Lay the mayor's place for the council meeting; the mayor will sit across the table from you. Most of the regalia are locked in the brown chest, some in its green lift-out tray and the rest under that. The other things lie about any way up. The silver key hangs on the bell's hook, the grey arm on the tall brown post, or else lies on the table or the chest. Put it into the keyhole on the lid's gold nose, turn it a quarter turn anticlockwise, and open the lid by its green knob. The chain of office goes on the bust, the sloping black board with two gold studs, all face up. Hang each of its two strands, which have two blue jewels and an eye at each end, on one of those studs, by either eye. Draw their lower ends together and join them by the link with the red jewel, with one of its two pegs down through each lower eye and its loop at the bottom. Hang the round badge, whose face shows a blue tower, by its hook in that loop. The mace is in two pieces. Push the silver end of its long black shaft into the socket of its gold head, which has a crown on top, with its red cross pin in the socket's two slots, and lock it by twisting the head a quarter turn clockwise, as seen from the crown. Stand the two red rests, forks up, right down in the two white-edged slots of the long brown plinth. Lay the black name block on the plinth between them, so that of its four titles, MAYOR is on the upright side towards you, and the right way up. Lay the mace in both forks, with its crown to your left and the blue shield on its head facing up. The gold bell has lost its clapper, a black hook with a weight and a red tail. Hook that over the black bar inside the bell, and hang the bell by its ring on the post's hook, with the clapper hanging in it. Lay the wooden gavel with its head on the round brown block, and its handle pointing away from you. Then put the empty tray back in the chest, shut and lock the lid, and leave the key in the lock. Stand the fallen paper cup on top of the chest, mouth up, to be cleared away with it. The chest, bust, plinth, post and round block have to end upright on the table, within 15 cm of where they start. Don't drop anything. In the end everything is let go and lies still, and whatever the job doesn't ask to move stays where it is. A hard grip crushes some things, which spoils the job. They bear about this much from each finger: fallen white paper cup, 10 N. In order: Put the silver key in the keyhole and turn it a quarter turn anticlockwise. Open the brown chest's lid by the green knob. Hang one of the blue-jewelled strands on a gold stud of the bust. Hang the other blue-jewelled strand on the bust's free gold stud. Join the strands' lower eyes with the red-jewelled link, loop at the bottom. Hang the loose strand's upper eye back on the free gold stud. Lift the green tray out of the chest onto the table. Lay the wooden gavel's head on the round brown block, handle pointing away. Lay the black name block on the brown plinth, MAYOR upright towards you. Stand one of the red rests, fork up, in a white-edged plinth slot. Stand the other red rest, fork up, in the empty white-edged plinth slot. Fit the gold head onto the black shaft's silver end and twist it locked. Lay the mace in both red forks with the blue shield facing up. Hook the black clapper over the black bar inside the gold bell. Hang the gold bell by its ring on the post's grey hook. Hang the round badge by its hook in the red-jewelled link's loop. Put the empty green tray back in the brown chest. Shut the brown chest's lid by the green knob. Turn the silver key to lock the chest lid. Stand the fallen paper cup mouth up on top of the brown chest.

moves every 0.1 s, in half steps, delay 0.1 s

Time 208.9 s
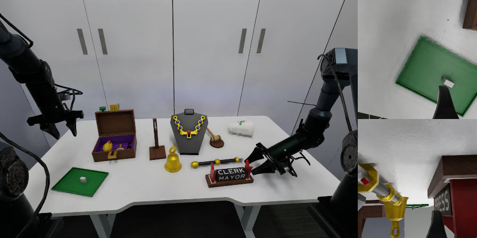C529 R564613363417554489513499401048 L405584370495599516595500531043

R534474502 L555594591484516495500
R556460507 L559600584484516497500
R525436514491492477494 L566606572486516497500
R487420513481482455494 L569610560484518499500
R449430521482480437493 L548572535490512499500
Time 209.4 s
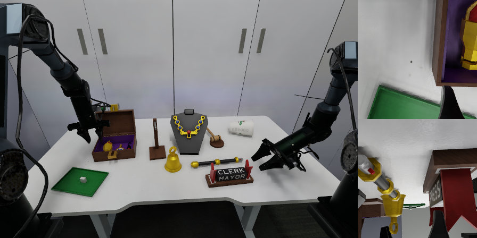C529 R570609364418556486515497401045 L415602388499600508598500520039

R432452524484484427495 L523534513494506500500
R422484537500492428492 L506508502
R415504549512498433494
R406528562527504446500
R400546568535508456500
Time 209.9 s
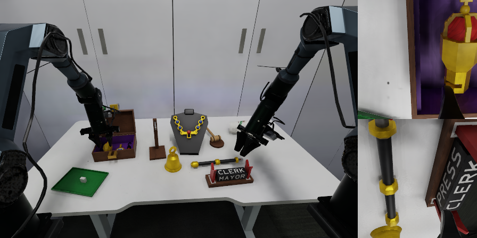C529 R553602370458587473522481404033 L421611392499600504599500515039

R396562562538510470500
R397576554537512480500
R434556534525508489500
R469526522514506497500
R493504518506506500500
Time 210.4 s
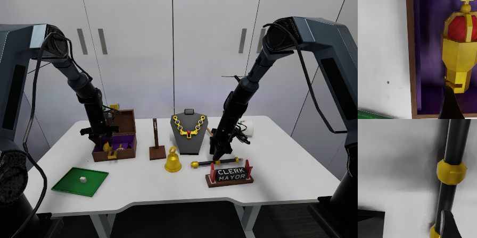C529 R535614378475596492519497402033 L421612392499600503599500515039

R497498514504506500500
R497498512504504500500
R499500510
R500498508
R500498506
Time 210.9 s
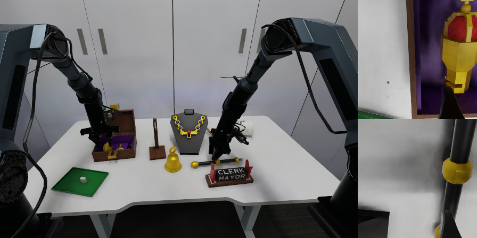C529 R534614379475597494517498401033 L421612392499600503599500515039

hold
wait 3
R494518502 L498520500500498500500
R490538503500502500500 L494540498500496500500
R488548501 L494548500
R488546497 L496544504
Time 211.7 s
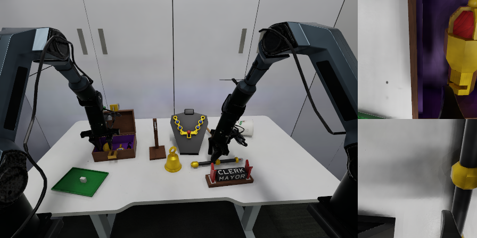C529 R533618380475597495514499401033 L421616391500600501599500516039

R486538495 L498536508
R486534497 L497532510
R490522497 L497520510
R494512498 L500512506
R496504496 L500504506
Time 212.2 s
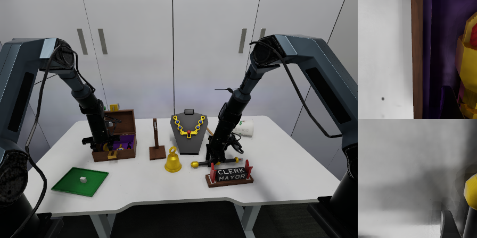C529 R532625380475597496513499401033 L421622391500600501599500516039

R496502498 L500502504
R496502496 L500502504
R498502496 L500500504
R498502496
hold
hold
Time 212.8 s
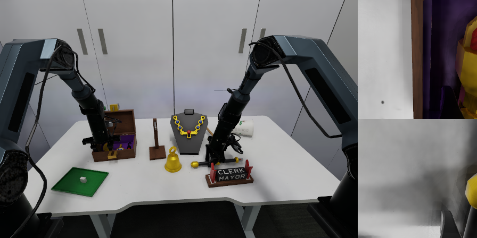C529 R531625380475597496515499401033 L420623391499600502599500516039

hold
hold
hold
R500500500500502500467 L500500500500500500461
R500500498500502500467 L500500498500500500461
R500500498500500500482 L500500498500500500477
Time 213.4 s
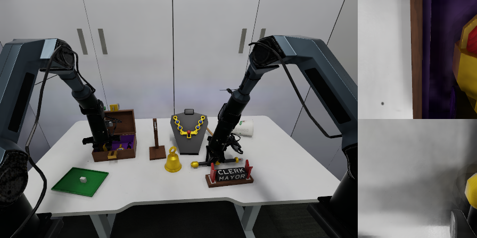C529 R531625380475597496515499401016 L421623392499600503599500516024

R502500498500500500487 L500500500498500500477
R502500498500500500487 L500500500498500500477
R502500498500500500487
R502490498 L500488500
R502480498 L500478500
R500454496500498500490 L504448502
R496428500502496502490 L510418505502500498490
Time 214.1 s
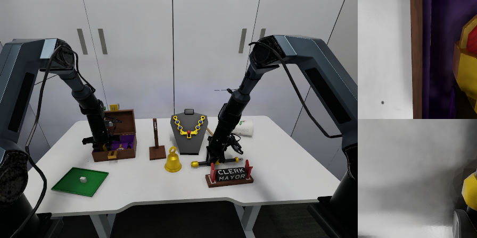C529 R531625380475597496514499401014 L421623391499600502599500516024

R459412482510458507490 L535384514504500496490
R426406461517422509490 L561366520506500492490
R408408438523396511490 L593364522509500489490
R406408428527386514490 L611366525509500485490
R415408421529384514490 L627378526511500483490
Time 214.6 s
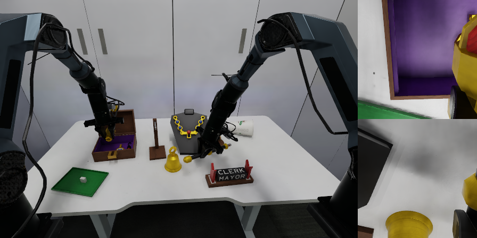C529 R520609374471596495552511415014 L429600395502600505599497516024

R419410419529386516490 L637390522511500481490
R425410413531386516490 L649406513509500477490
R431410408531386518490 L656416505508502474490
R442412402531386518490 L661426494508502472490
R448412399533386520490 L663432484508504470490
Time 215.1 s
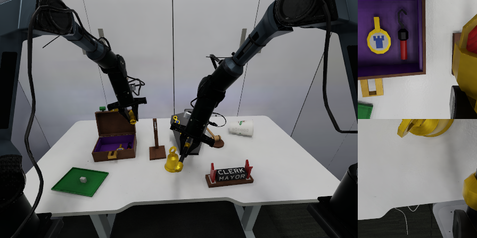C529 R504593358467594490592530473014 L454584398513599511598485515024

R468438432523424513490 L664440470506506468490
R488464467512460507490 L662444464504506468490
R500482494504486502490 L627458454506504474490
R504488502 L589472445505502480490
R504488504 L548480463505500488490
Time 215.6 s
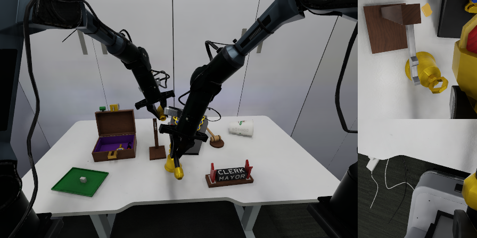C529 R497584345465592485590538523014 L485576391531595510594468510024

R504488504 L523484485502500492490
R502488504 L512482501504498494490
R502492504 L510482503504498496490
R500496502 L508482504504498496490
L508482502
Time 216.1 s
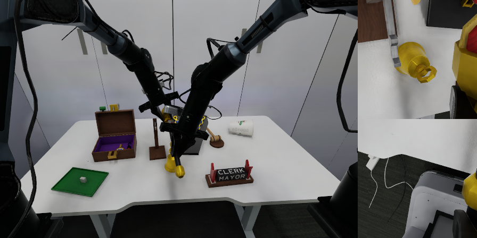C529 R497583345465592485589538524014 L490575386534594510593465510024

L508486502
L506492500
L504496500
hold
hold
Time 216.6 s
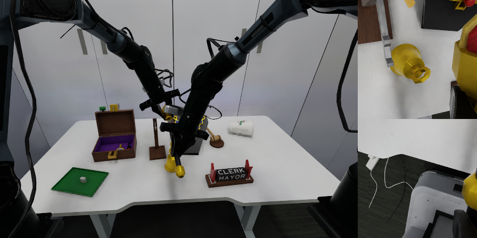C529 R497583345465592485589538525014 L491573386535593512593464510024

hold
L500504492
L501506486
L501506488
L500504494
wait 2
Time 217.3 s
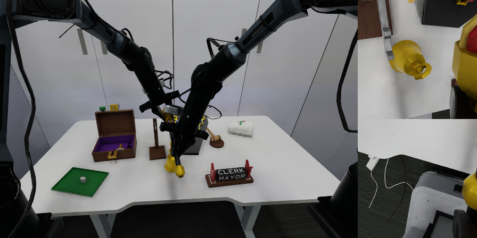C529 R497582345465592485589538525014 L491574384535593512593464510024

hold
L500500498498500500490
L500500496
L501502490
L501504486
L503504482
L505504482
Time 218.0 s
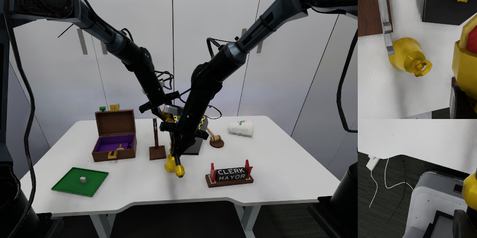C529 R497582345465592485589538525014 L491574383535593512593464510024

L505504480
L505506478
L505506478
L505506476
L503504484
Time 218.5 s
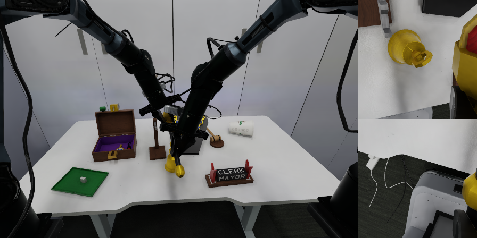C529 R497582345465592485589538525014 L492575379535593512593464510024

L503502488
L502502494
L502500494
L500500494
L500502494
L500500494
L502500494
L502500494
L500500496
L500500496
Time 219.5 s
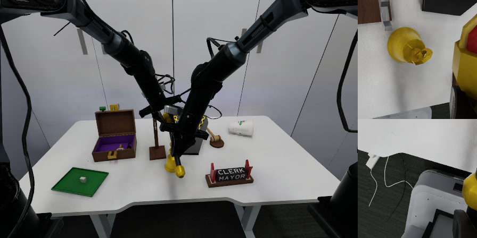C529 R497582345465592484589538525014 L492576378535593512593464510024

hold
R500500502500500508490 L500500498501504490490
R500500502497500516490 L500500500503504484490
R500500504496496528490 L500500502506506472490
R498500508496496536490 L500498504508508466490
R495500510495494542490 L502498504510510461490
R496500508493494544490 L502496506513510457490
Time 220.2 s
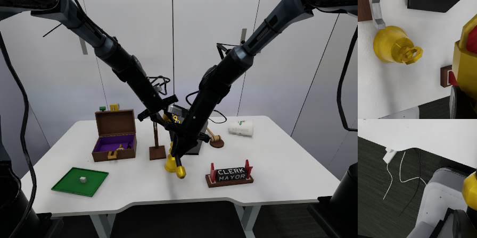C529 R497582344452585479581552526014 L493575377550586513586449507024

R494500506493494546490 L500500502511510457490
R494500502491494546490 L500502498509512456490
R496500498489494545490 L502504494507514456490
R496500498487494543490 L502506492507514456490
R498500496487494541490 L502506492507512458490
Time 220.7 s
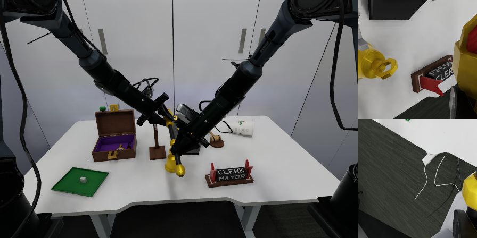C529 R497581345430567473560575528014 L493574378573566516567426498024

R498498498488496539490 L502504492506512460490
R498498496488496537490 L502502492506512462490
R496496496488496535490 L502502492506510464490
R496496496490498531490 L500502492504508470490
R496496498490498525490 L500500492504508474490
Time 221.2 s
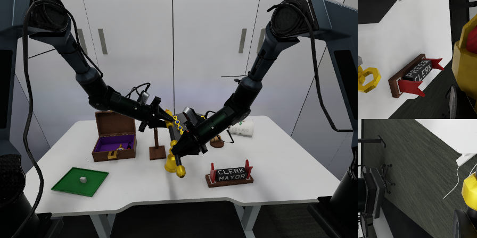C529 R497582345419548466541587527014 L493574378587547515549413491024

R496496500493500518490 L500498494503506482490
R496494502493502512490 L500498496501504488490
R496496502496502508490 L500498496500504492490
R496496502496502506490 L500498496498504494490
R496496502496502506490 L500500494498504494490
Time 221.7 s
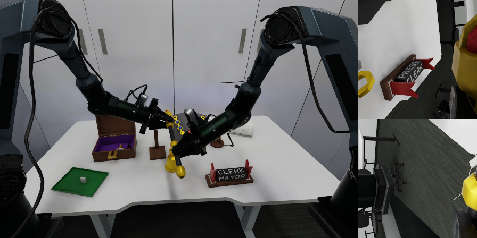C529 R497582345416540464532591525014 L493574378591539514541409489024

R496496500494504506490 L500500494498504494490
R496496500496502504490 L500498496500504494490
R498498502 L502498496
R498496502 L502496496
R498496502 L500496496
